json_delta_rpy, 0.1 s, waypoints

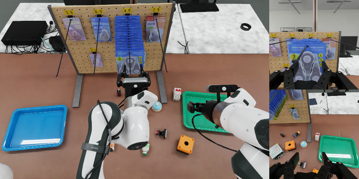R 337 -266 386, 64 4 -77, 6 -100 -1, 66. L 496 5 426, 100 4 -2, 4 -100 -1, 66. Camera -4 -2 1010, 55 0 -84, 0 -100 0

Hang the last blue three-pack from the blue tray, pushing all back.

{"right": {"position": {"x": -0.4, "y": 0.4, "z": 0.1}, "rotation": {"roll": 0.0, "pitch": -0.3, "yaw": -0.3}, "grip": 0.74}, "left": {"position": {"x": -59.0, "y": 9.7, "z": -12.8}, "rotation": {"roll": 0.2, "pitch": -1.1, "yaw": 1.2}}}
